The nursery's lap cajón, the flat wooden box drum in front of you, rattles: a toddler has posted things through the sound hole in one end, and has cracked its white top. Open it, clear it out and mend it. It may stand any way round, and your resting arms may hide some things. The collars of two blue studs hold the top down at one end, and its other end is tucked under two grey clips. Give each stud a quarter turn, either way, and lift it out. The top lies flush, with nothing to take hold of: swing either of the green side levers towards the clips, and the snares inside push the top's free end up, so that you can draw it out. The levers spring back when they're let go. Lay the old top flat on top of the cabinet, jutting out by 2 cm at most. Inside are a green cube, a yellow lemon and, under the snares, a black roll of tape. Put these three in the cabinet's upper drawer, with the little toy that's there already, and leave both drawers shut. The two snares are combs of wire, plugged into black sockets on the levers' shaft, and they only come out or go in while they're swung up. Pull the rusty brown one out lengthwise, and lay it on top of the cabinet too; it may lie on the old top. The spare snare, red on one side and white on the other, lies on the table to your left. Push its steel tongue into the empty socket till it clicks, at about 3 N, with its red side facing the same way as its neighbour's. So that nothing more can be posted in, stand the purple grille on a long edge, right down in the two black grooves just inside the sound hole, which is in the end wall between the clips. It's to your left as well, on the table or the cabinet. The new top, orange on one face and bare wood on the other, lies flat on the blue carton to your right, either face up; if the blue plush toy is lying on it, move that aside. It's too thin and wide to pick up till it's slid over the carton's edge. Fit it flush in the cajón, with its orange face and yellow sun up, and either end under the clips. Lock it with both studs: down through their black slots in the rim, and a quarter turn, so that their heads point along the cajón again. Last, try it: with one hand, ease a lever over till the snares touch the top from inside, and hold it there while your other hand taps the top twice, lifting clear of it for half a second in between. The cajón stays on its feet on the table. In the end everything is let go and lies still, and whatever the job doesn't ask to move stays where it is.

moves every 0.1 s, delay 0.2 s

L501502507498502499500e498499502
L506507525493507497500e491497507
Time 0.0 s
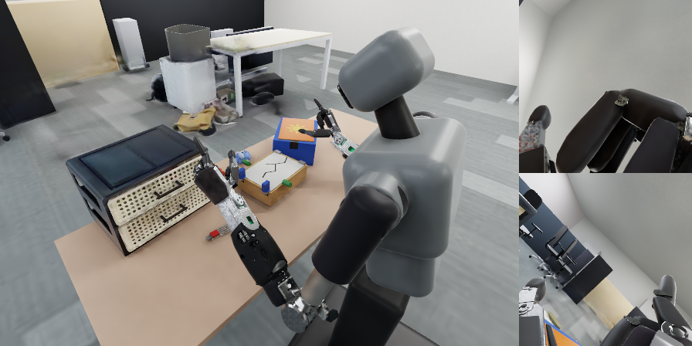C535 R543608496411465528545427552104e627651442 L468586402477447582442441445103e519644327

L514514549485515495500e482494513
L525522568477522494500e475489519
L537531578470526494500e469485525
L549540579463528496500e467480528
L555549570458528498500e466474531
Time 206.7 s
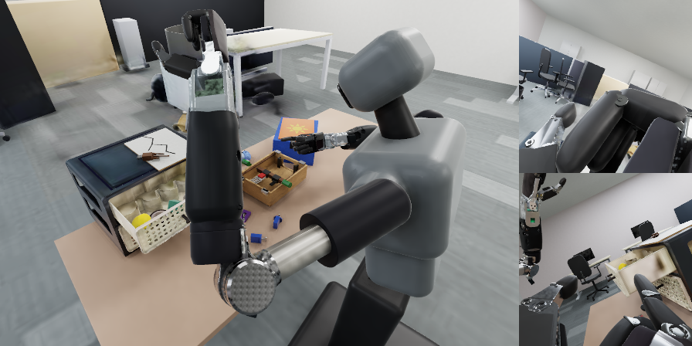C535 R522606443420474446440543568058e625618481 L456528385427484566566459563064e493581299

L475591497491495484500e514521484
L481590490492494485500e517519483
L487587484492494486500e519517482
L493583480493494486500e521514482
L499577476494494486500e522511482
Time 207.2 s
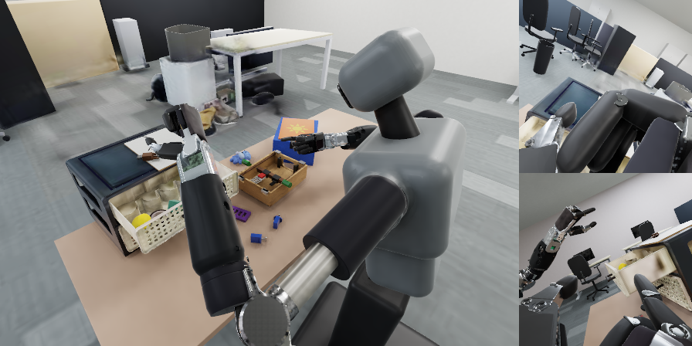C535 R522606443420474446440543568058e625618481 L444569383421510560549454574064e499590292

L504569474494494488500e522508483
L506561474494494489500e522505485
L509552476495494490500e520503487
L510543478496495492500e518502489
L509533481497496494500e515501491
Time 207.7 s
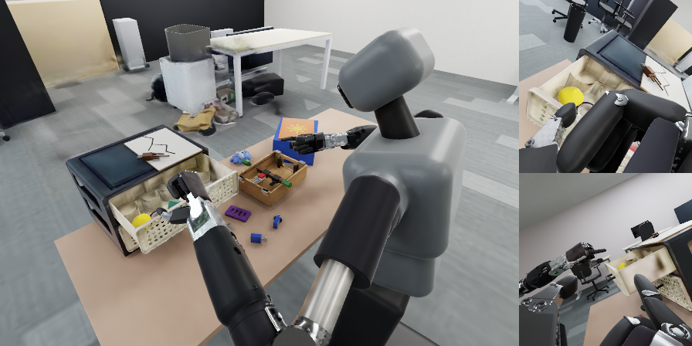C535 R522606443420474446440543568058e625618481 L445607369419535547529454584064e510595284

L507524485498497496500e511500493
L505514492499499497500e507500496
L502506497e502500499
hold
hold
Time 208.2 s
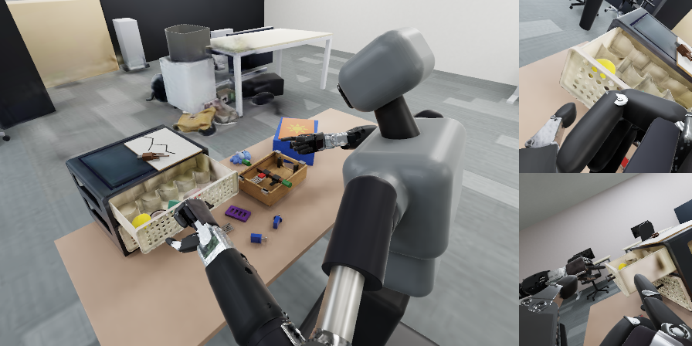C535 R522606443420474446440543568058e625618481 L448618363420542543522455586064e516595280

hold
hold
L497500503500500500460
L494500506500500500460
L492500507500499500460
L491500507500499500478
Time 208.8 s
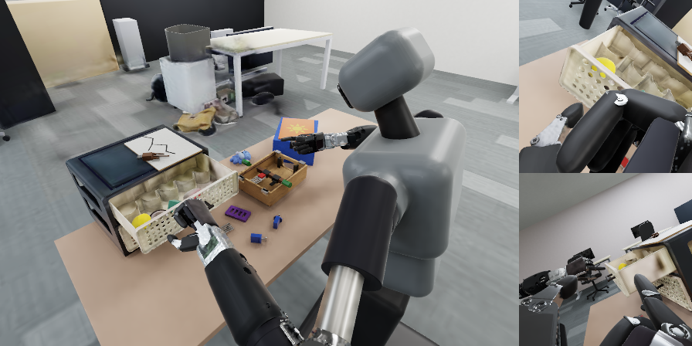C535 R522606443420474446440543568058e625618481 L447618364420543543522454586037e515595281

L490499509
L490499510
L494499506
L493499506
L490500508
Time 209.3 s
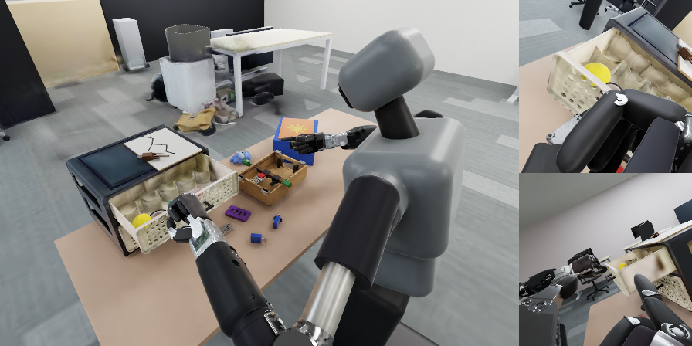C535 R522606443420474446440543568058e625618481 L443618368420542542522454586000e509597285

L489499510
L491499508
L491499508
L490499509
L489499510
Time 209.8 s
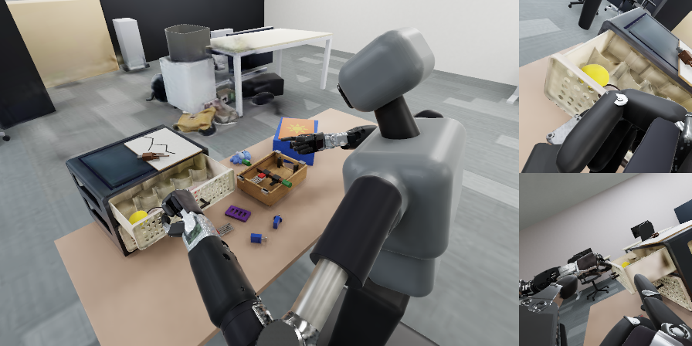C535 R522606443420474446440543568058e625618481 L438618372420543542522455586000e505599289

L489499510
L489499510
L489499510
L489499510
L490499509
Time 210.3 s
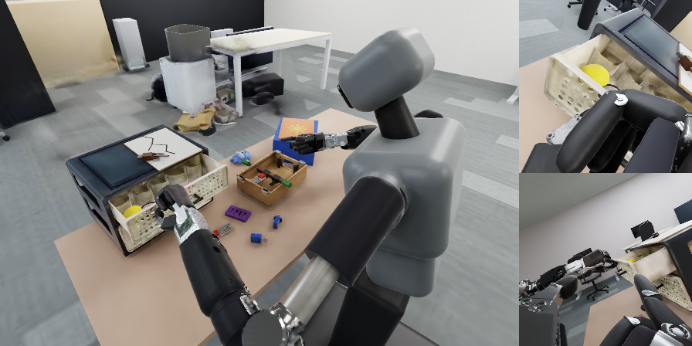C535 R522606443420474446440543568058e625618481 L433618377420543542522455586000e500602294

L490499509
L489500510
L489500510
L490499509
L494499505
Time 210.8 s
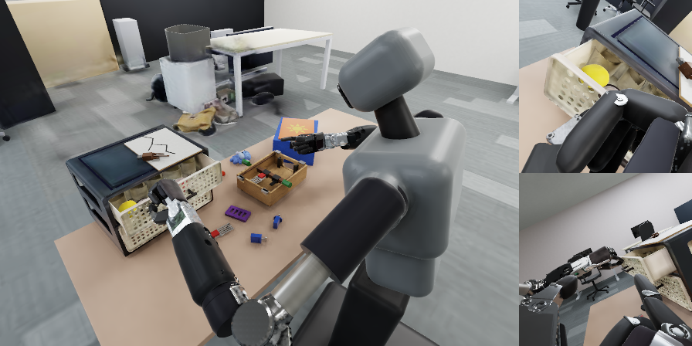C535 R522606443420474446440543568058e625618481 L428618381420543542522454586000e497604299

L495500505
L493500507
L492500507
L493500506
L494500506
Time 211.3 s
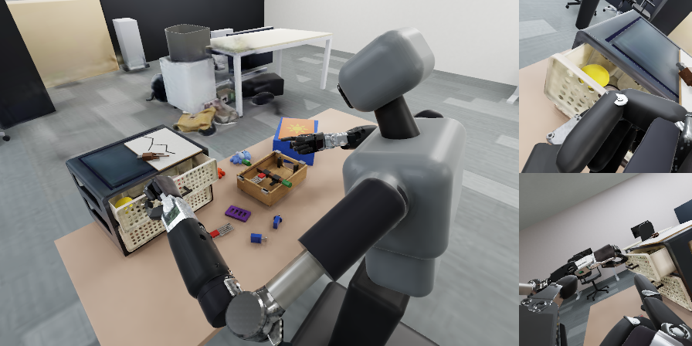C535 R522606443420474446440543568058e625618481 L424618385420543542521454586000e494606303

L495500505
L496500504
L496500504
L496500504
L497500504
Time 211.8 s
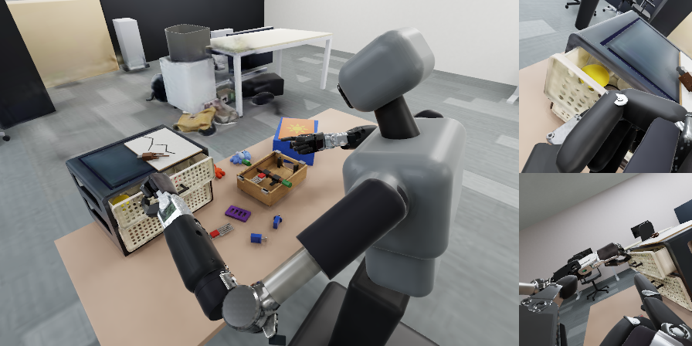C535 R522606443420474446440543568058e625618481 L422618387420543542521454586000e493606306

L497500503
L497500503
L497500503
L497500503
L497500503
